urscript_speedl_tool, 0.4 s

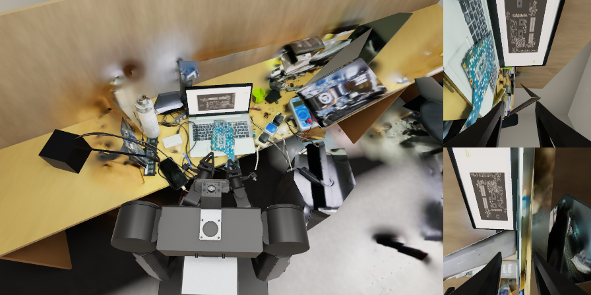R 61 1189 550, -24 -1 97, -1 100 0, 36. L -26 1102 544, 31 1 95, 0 -100 1, 36. Camera 1205, 2 88 47, 100 -2 0

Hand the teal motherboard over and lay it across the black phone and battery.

speedl(in_tool([0.000, 0.001, -0.001, 0.00, 0.00, 0.01]), a=5) # right
rq_move(255) # right
speedl(in_tool([0.000, 0.000, 0.000, 0.00, 0.00, 0.00]), a=5) # left
rq_move(165) # left
